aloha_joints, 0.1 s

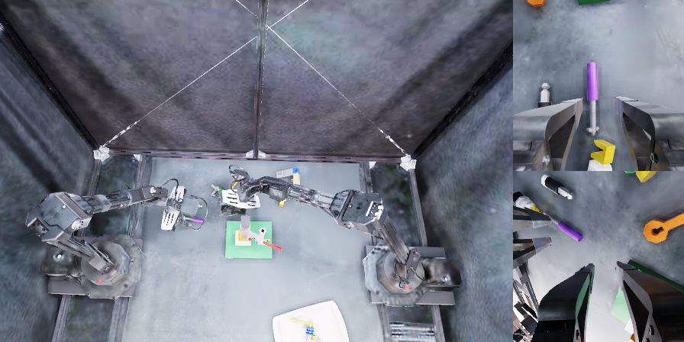R joints -28 38 -12 40 41 28, 188 104 53, -17 59 -79, 13 -78 -61, 20. L joints 52 -1 55 -53 33 106, 169 226 33, -9 -49 -87, -99 17 0, 31. Camera -214 17 1256, 43 -1 -90, 2 -100 3
[0.914, -0.021, 0.952, -0.921, 0.573, 1.848, 0.53, -0.482, 0.656, -0.204, 0.691, 0.716, 0.482, 0.34]

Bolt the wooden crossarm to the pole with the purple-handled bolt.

[0.883, 0.052, 0.946, -1.018, 0.517, 1.930, 0.53, -0.482, 0.656, -0.204, 0.691, 0.716, 0.482, 0.35]
